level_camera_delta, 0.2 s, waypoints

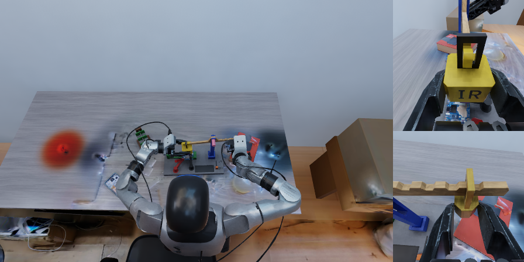R 158 888 442, -5 51 86, 100 -4 8, 26. L -58 905 429, 97 21 9, 9 0 -100, 46. Camera 1049, -2 87 50, 100 2 0

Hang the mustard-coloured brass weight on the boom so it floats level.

R493498500501499500474 L501499500500500500456
